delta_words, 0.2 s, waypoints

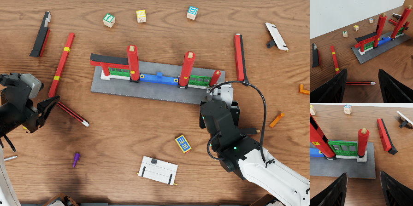R 189 784 289, 9 58 81, 99 -10 -4, 53. L -253 665 259, 52 49 70, 80 1 -60, 54. Camera 885, 1 94 33, 100 -1 0

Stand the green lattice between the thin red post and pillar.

R right 1 up 30 away 7 tipnear 11 ccw 6 tipleft 3 open 1 L right 0 tipaway 0 close 1
